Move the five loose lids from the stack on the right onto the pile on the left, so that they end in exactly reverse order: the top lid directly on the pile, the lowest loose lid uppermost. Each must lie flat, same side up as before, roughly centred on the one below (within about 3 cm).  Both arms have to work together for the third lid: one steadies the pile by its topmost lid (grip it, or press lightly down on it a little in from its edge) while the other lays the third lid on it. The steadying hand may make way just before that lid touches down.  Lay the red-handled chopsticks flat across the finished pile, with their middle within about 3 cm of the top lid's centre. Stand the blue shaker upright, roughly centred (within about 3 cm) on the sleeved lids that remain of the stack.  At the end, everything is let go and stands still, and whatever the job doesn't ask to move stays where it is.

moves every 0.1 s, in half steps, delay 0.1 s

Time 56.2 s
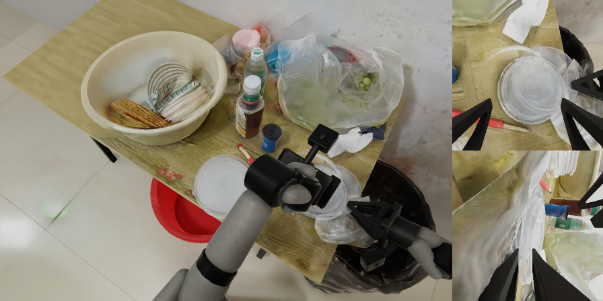C563 R568669301430538561471407524015e613620194 L542652312548579538576484436081e474632235

R468416502511500513490 L366484497508500504500
R446414501504498506491 L368482497508500502500
R408432501502498504492 L370482495508500502500
R390454504500498500492 L371480493508500502500
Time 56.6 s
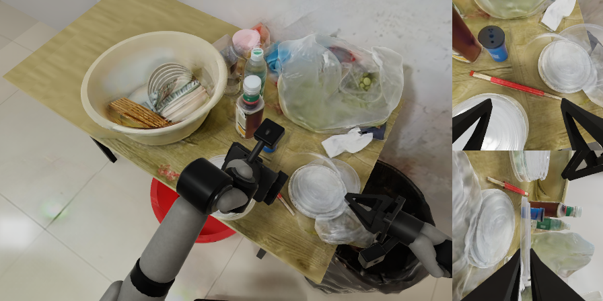C563 R560654302428530563477404519010e613621192 L515646313546577544577491437081e453628229

R372464503500498502492 L371482493508500504500
R374456509 L373484493506502504500e391434446
R379448514 L379484492506502502500e401428441
R379446514 L378484494506500504500
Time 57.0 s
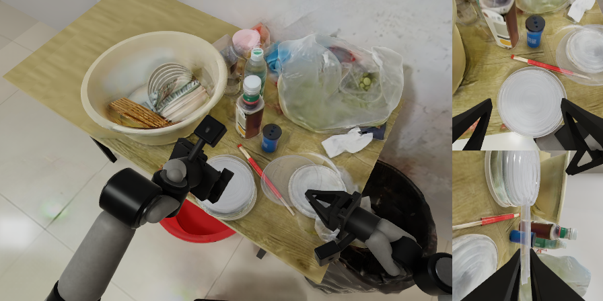C563 R536650302428531562477405521010e606627193 L488641314544574551578497437081e433620220

R376448512 L411492489504502502500
R379446514 L439498487
R392462512 L477502487
R411482513 L496504494
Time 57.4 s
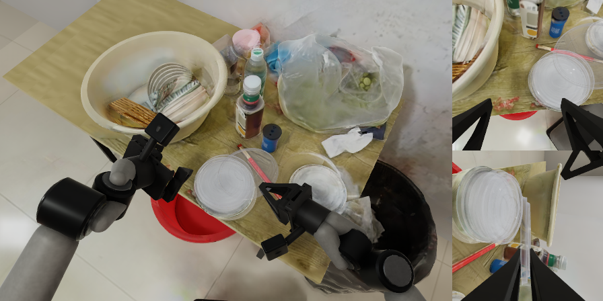C563 R512644303428531562477405520010e595634198 L471638313542573554578502437081e423612211

R450516510
R480530505e493498512 Le490482498
R498516504e506494508 Le490482498
hold
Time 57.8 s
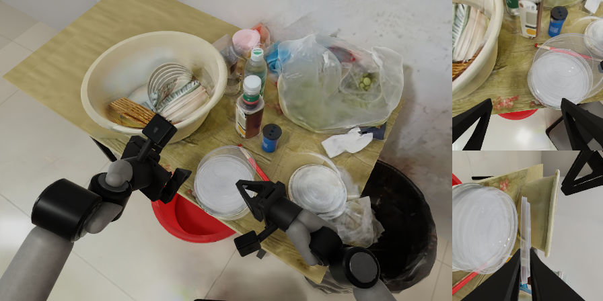C563 R503647305428530563478405520010e588637201 L470638313543573553577501437081e422611210

R498492498
R498492498
R498492498
R498494498
R498496498
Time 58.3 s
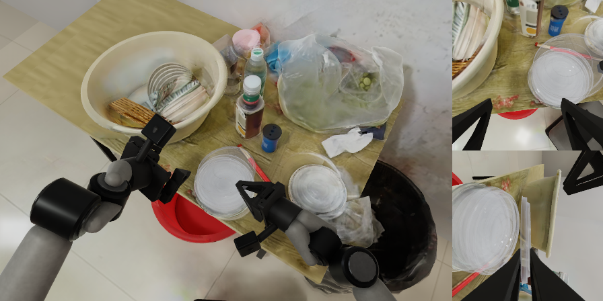C563 R503647305428530562478404519010e588637202 L470638313543573553578500437081e422610210

R498496498
hold
hold
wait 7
R502500502500500500528
